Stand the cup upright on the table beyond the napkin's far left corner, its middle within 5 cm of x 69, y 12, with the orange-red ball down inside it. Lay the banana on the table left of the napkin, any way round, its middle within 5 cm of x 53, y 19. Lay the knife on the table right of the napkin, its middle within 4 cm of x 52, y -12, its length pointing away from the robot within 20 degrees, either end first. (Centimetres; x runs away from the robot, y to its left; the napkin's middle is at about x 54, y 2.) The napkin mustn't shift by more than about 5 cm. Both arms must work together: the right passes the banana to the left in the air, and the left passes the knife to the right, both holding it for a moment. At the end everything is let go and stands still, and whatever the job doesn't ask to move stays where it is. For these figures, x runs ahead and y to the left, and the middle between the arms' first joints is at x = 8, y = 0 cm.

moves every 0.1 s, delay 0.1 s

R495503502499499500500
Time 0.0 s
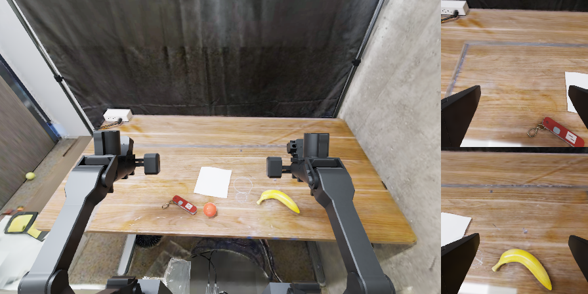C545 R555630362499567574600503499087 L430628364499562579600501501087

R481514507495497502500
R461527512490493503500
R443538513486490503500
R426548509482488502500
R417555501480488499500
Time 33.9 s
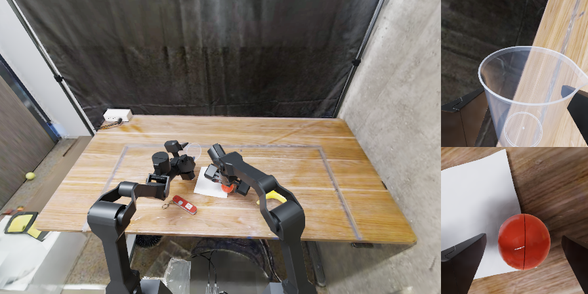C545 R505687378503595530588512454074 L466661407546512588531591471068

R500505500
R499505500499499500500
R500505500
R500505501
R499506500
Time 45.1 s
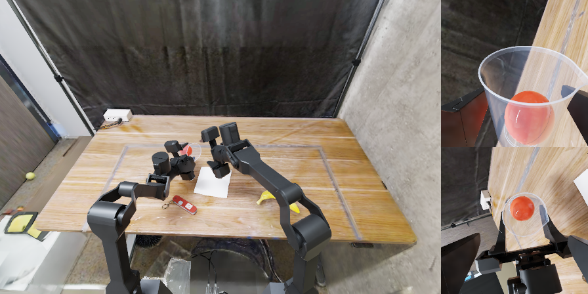C545 R483644390439554558526583450086 L466661407546512588531591471068

R509492494496505500500
R503497498
hold
hold
hold
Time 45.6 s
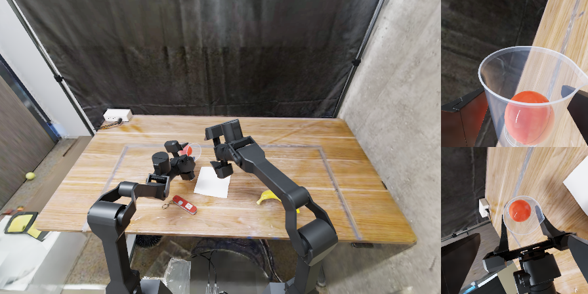C545 R486642388443557559522580444086 L466661407546512588531590471068

hold
L500501501499500499500
L501501503498500496500
L500503507495499492500
L500505510492498488500
L500505514490496485500
L500507516489495482500
L500509517488495480500
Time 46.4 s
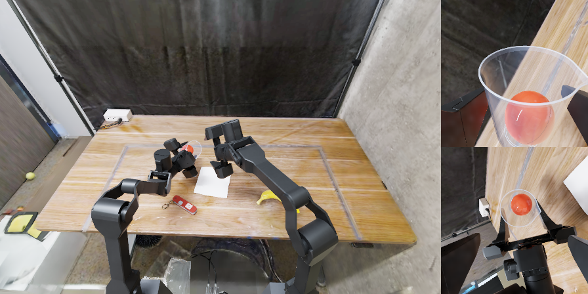C545 R486641388443557559522580444086 L466663412544514589549579463068

L499511518486494479500
L499510519486494478500
L499510519486493477500
L500511518487493477500
L501510517487493478500
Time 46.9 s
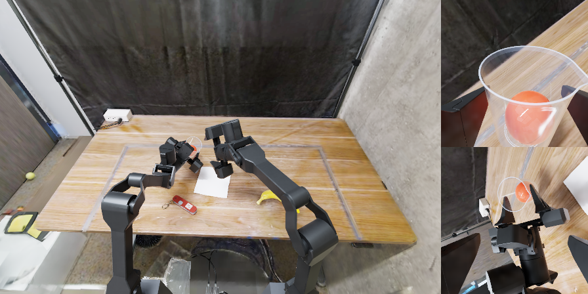C545 R486641388443557559522580444086 L466668421540519590577546456068

L500510516488493479500
L500510514489494481500
L500509512491494484500
L500507510492495487500
L499505507494496490500
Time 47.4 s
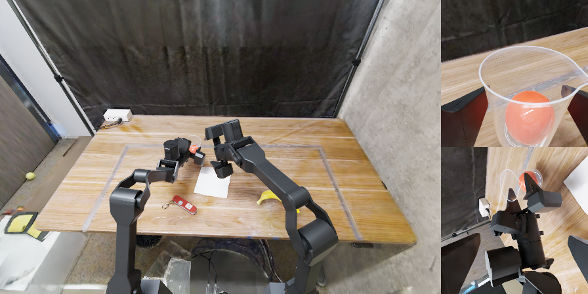C545 R486641388443557559522580444086 L466673428535524591592510462068

L500502504497498494500
hold
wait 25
L500501500
L500504500
L500505500
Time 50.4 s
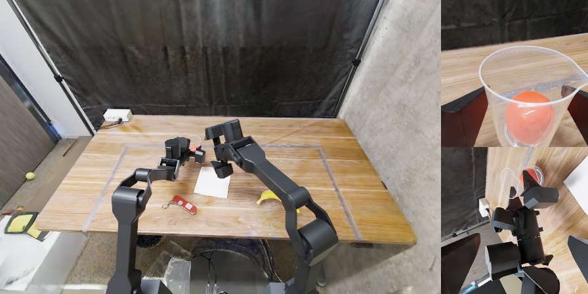C545 R486641388443557559522580444086 L466674429534525591593502464068

L500505500
L500505500
L500505500
L500505500
L500504500
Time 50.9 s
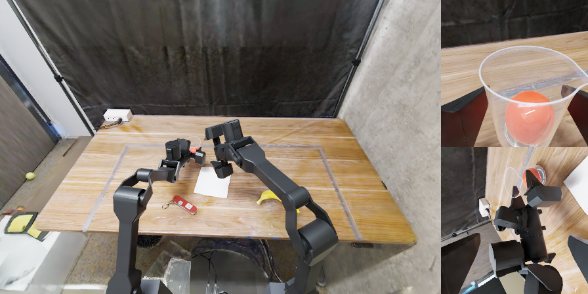C545 R486641388443557559522580444086 L466676429534525591593502464068

L500504500
L500505500
L500506500
L500506500
L499505500
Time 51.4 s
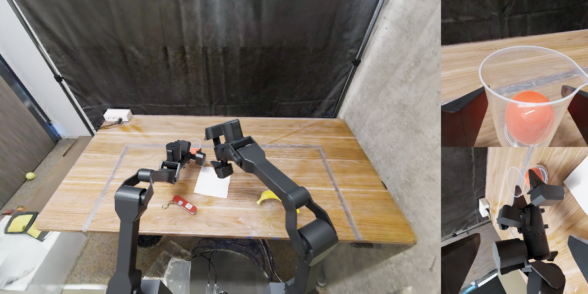C545 R486641388443557559522580444086 L466679429534525591593502464068

L500505499
L500505499
L500503500
L500500500
L500500500
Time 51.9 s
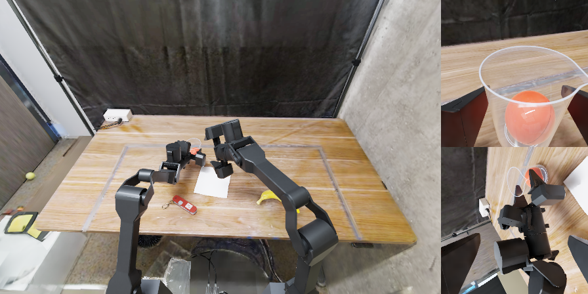C545 R486641388443557559522580444086 L466679429534524591593502464068

hold
L500502500
hold
L500501500501500500519
L500502499501500500519
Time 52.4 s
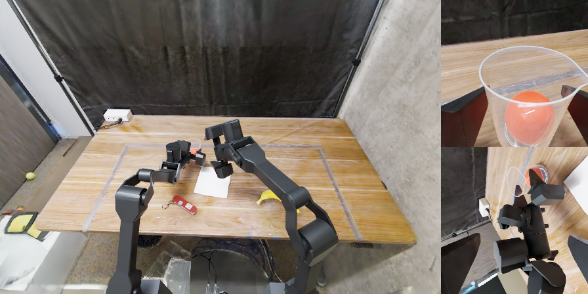C545 R486641388443557559522580444086 L466679430534525591593502464071

L500501499500500500511
hold
hold
hold
hold
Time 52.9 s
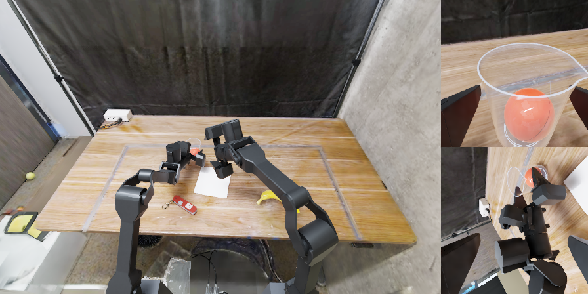C545 R486641388443557559522580444086 L466680429534525591593502464086

L496492489
L492486478
L487478468
L486473462
L485472458
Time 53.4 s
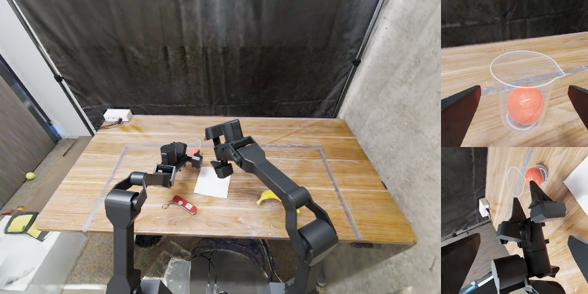C545 R486641388443557559522580444086 L462672420534524591593502465086

L485470458
L485471459
L484471460499500500500
L486475465
L488480470
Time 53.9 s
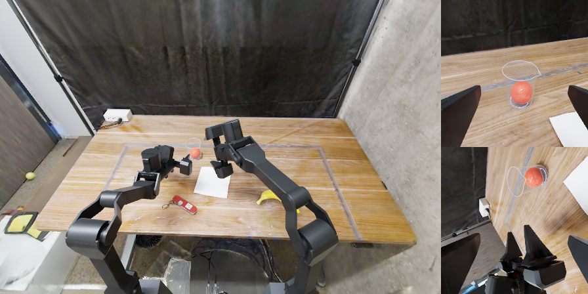C545 R486641388443557559522580444086 L455657400534524591593501464086

L494490484
L498497495
hold
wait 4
R511507503496503500500
R540525508486513500500
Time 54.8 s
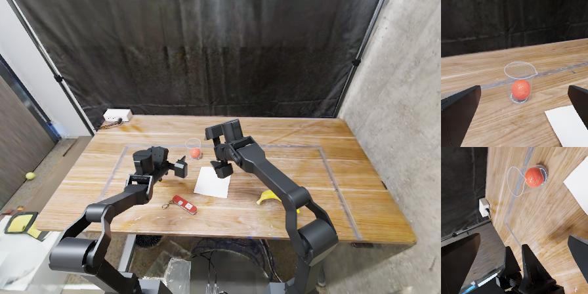C545 R486641388443558559522580444086 L452653394534525591593501464086

R580548509474527500500
R612564501464540502500
R629570482459549503500
R630567460458554505500
R617558442459554506500
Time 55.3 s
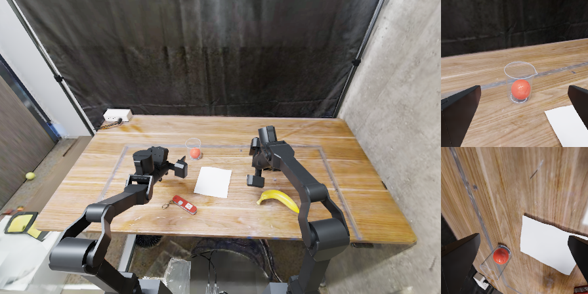C545 R534667385475585545474539412086 L452653394534525591593501464086

R594544435464549506500
R565529440472539505500
R537517459483524503500
R513506483493509501500
R502501497
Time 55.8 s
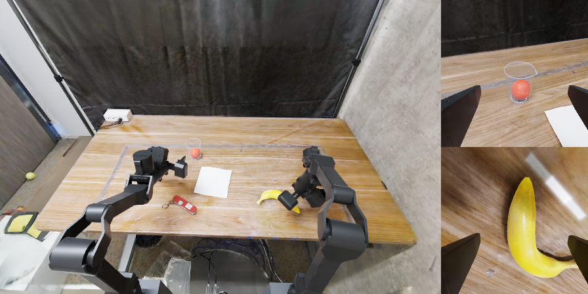C545 R570682360489599511421498439086 L452653394534525591593501464086

hold
hold
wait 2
R500506500500500500484
R502512500500500500484
R501515499
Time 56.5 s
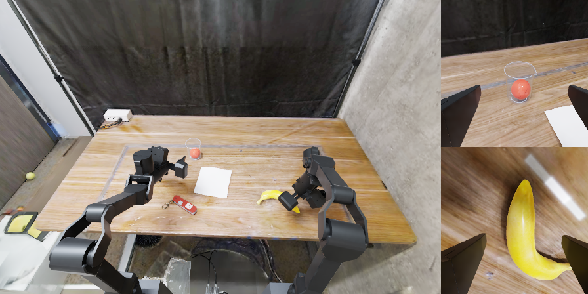C545 R570683359489599511420498439069 L452653394534525591593501464086

R501514499500499500505
R502514499
R501515499
R501514499
R501513499500499500500
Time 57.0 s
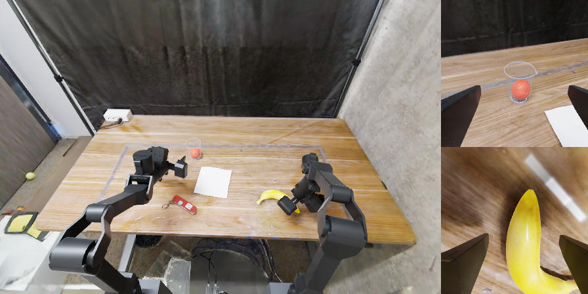C545 R571691359489599511421498439069 L452653394534525591593501464086

R501507500500499500460
R501502500500499500460
R500500501500500500460
R500500500500500500468
R500499500500500500474
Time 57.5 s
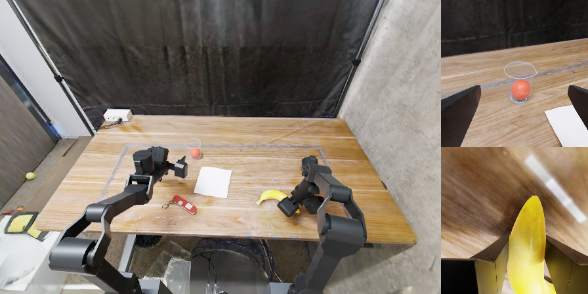C545 R571693359489599511422498438027 L452653394534525591593501464086

R500500500500500500475
R500500500500500500475
R500500500500500500475
R500485499
R500470499
R499462500
R499462500
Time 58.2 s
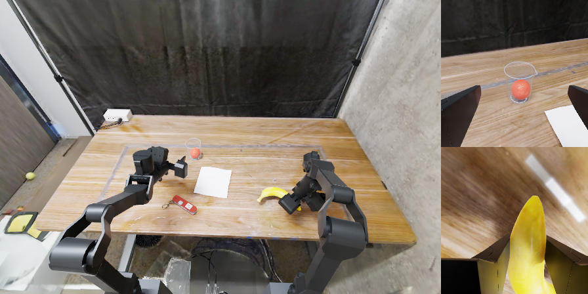C545 R571686359489599511422498438026 L452653394534525591593501464086

R500478500
R501492500
hold
hold
hold
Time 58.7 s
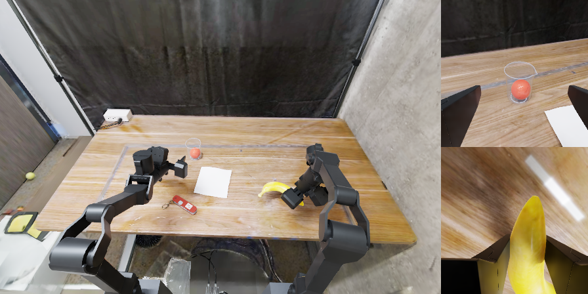C545 R571678359489599511422498438026 L452653394534525591593501464086

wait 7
L507500495499501501500
L525503481498505502500
L547506462497510505500
L559510444497514507500
L561514432497517509500
L553517428497517509500
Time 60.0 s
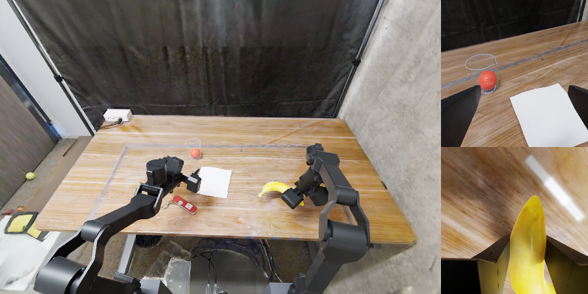C545 R571678359489599511421498438026 L472655377546531583586507450086

L541517432497516509500
L528516444498512507500
L515511465499508505500
L505505486500503502500
L501500498
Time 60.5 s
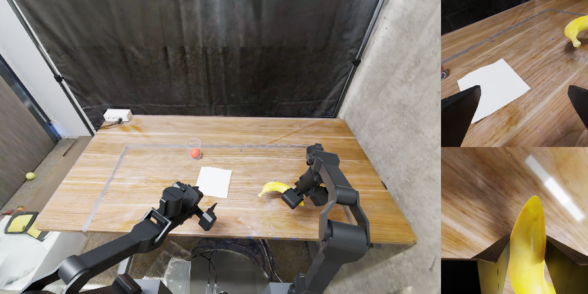C545 R571678359489599511421498438026 L487662351558540571572515433086

hold
hold
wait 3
R495499502501497499490
R482497507501490499490
R464493513501481498490
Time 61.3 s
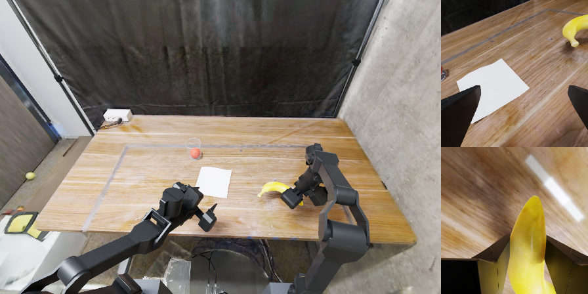C545 R570678359489599511423498436026 L487662350558539571572515432086

R447489517503472497490
R433488516503466496490
R422487512503462496490
R417486504504460496490
R417487496504461497490
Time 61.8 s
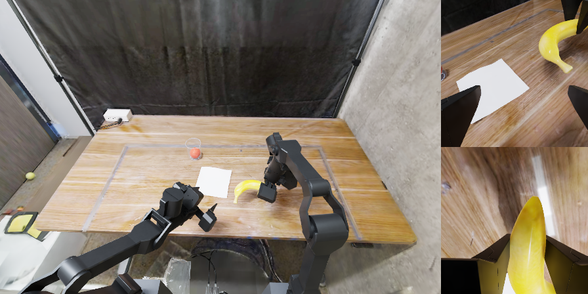C545 R538672366487599509468505405026 L487662350558539571572515432086

R422488490504464497490
R433490486504469497490
R449492486503476498490
R470495490502485499490
R490499496501494499490
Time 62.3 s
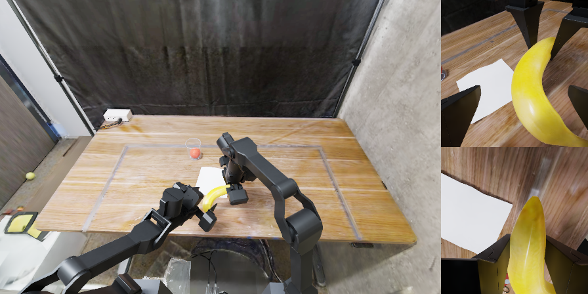C545 R505668361486599508522511403026 L487662350558539571572515432086

hold
hold
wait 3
L501502501500500500479
L502504503500500500478
L503505503500500500492
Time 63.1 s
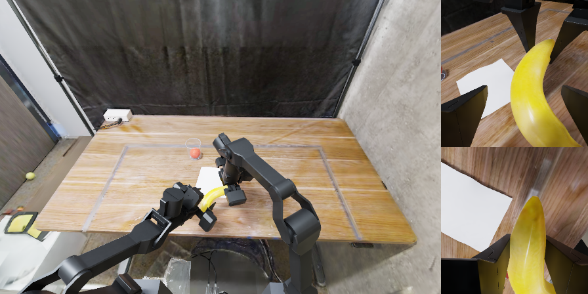C545 R504668360486599508525511404026 L487662351558539571572515432064

L503504503501500500509
L503502502
L502502501
L502503502
L503502503
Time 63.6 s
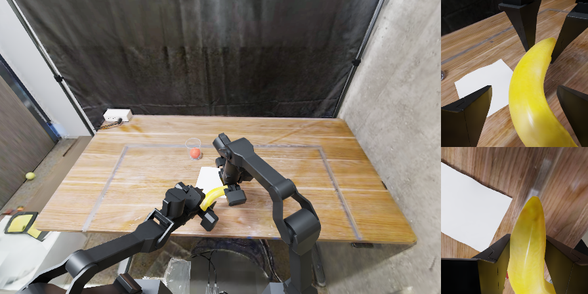C545 R504668361486599508525511404026 L489664352558539571572516433064

L503503503
L502502503
L501502502
L502502501501500501494
L503502503501499501494
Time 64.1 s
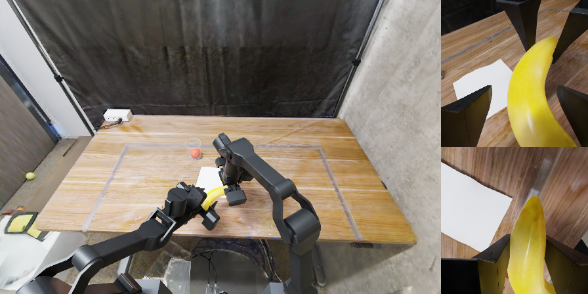C545 R504668361486599508525511404026 L490665353558539572572516433062

L502503502
L502503502500500500460
L502502502500500500460
L500503502500500500460
L501501500500501500467
